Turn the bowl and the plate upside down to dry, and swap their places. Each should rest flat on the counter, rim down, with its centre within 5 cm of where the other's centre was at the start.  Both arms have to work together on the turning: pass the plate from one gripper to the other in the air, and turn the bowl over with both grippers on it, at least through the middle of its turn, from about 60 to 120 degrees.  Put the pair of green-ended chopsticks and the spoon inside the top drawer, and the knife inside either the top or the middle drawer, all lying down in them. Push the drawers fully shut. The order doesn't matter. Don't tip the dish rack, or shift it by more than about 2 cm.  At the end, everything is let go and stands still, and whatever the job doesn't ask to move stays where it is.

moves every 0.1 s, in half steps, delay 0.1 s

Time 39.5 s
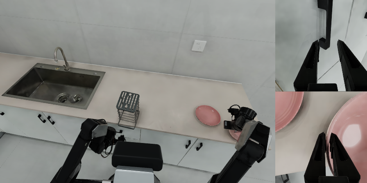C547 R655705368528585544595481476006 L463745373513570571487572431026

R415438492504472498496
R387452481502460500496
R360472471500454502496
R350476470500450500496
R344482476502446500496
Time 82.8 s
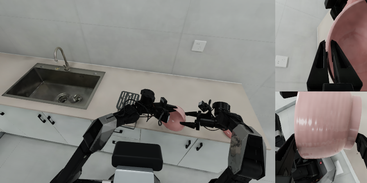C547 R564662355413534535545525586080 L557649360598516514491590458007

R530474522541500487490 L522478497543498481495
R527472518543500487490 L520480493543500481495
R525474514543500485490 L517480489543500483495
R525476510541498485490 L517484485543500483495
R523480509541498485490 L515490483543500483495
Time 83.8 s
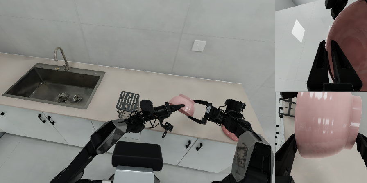C547 R573651361419522555538448576080 L563640357596475514519592533007

R510494495526500492490 L507510480526502492495
R508496495518500495490 L507510482518502495495
R506496498508500497490 L507508488510502497495
R504498498 L505508490
R504500500 L505506492
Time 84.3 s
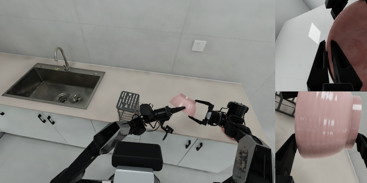C547 R574650361420517558534433566080 L563641355594467510525584548007

L505506492
L505504492
R504498500 L505504492
L505504492
L504502494
L502502494
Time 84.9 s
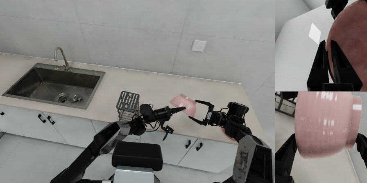C547 R575650360420517558534433566080 L563641355594467509525584548007

L502500496
L502502496
L502502496
L502502496
L502502496
L502502496
hold
L500500498500502500525
L502500498500502500525
L500500506498498500518
L491500523496492500500
L491502521498494500500
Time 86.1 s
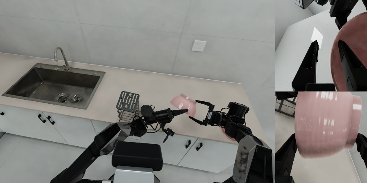C547 R575650360420517558535435567080 L565640350594466505527583549029

L495502514
L497502510
L488504505
L480506501
L456508505496498502500
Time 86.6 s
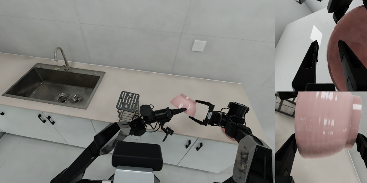C547 R575650360420517558534434567080 L563641353594467507526583549029

L434498506494498500500
R511510509504504496490 L413472516486494499500
R523518521505508492490 L405454524478492499500
R551544543511516481490 L396430529470488498500
R576566561514524475490 L388416533466484496500
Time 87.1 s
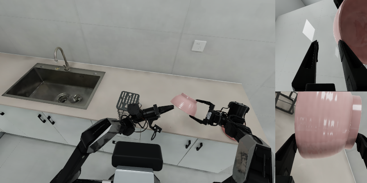C547 R577651363423518561532429562080 L546638356594469515523590537029

R597582568512528471490 L379416526464484494500
R602590563510528467490 L373422518461484493500
R608590555510528465490 L368434507461482491500
R611590549510528465490 L364440499461480491500
R615592539508528465490 L363452487461480489500
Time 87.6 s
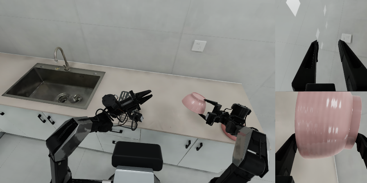C547 R600669379447528580520413544080 L517621362589474538526596507029

R614594533506528464490 L360458479461480485500
R616596520504528464490 L360476467461480483500
R615596513502528464490 L359486459463478482500
R590596502498522474490 L368498450465478482500
R566594498497514482490 L378504448467478480500
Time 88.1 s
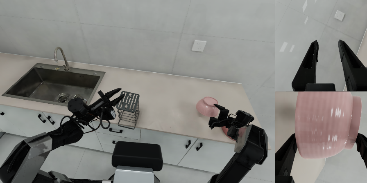C547 R628689386477535591498406535080 L485615356577480560540589478029

R532584496497508492490 L413510458477484485500
R512574495 L442510470485488491500
R498558496 L473508486494494494500
R498544496 L490506495
R496522498496500502514
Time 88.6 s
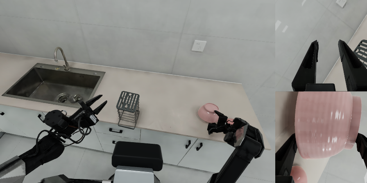C547 R634705386484536592493407536080 L469617348569483571551581470029

R492508501494500500508
R492504501488500501513
R496498502486500499506
R498494502484500497500
R498500500484500497500
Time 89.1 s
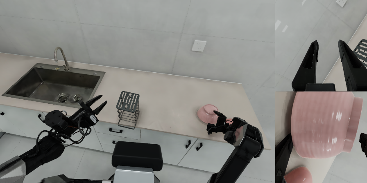C547 R634707386485544589493410543092 L469617349569483571551581470029

R498500496484500497500
R498500494484498497500
R499500488488500499500
R501498486490500499500
R503500480492500499500
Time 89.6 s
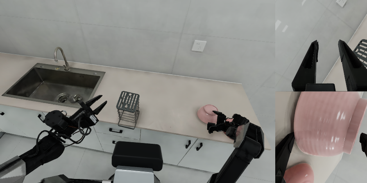C547 R634708384486555582491416554093 L469617349569483571551581470029

R504498476
R506498470
R506500466
R502502476
R501502488
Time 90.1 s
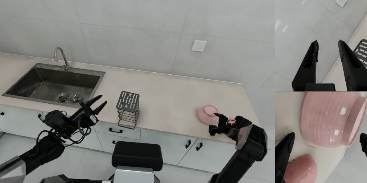C547 R634708379486557581490418556093 L469617349569483571551581470029

R500502494
R500504494
R500504494
R498504496
R498502496
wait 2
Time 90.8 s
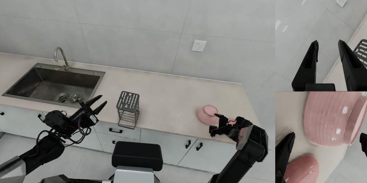C547 R634708378486557581490418556093 L469617349569483571551581470029

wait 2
R501492492
R503482486
R506456464
R507434447
R499414426500502498500
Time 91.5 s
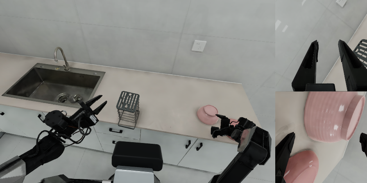C547 R635704373485558580491418557093 L469617349569483571551581470029

R488406415
R472406404
R461410400
R465432422
R475454448
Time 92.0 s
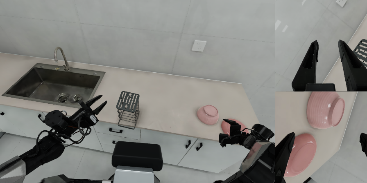C547 R629685353485558580491419557093 L469617349569483571551581470029

R488480475
R495494490
hold
hold
hold
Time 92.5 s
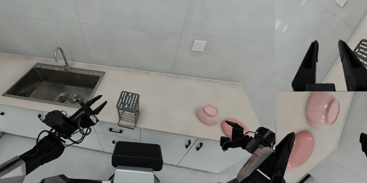C547 R627680348487557581490418556093 L469617349569483571551581470029

hold
hold
hold
hold
hold
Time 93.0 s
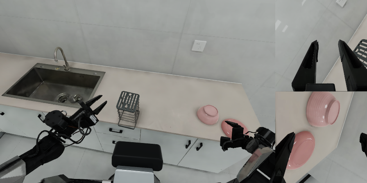C547 R627680348487557581490418556093 L469617349569483571551581470029

hold
hold
hold
hold
hold
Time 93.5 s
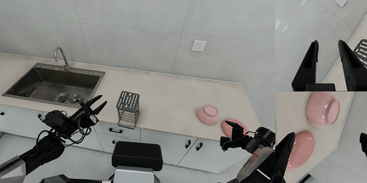C547 R627680348487557581490418556093 L469617349569483571551581470029

done
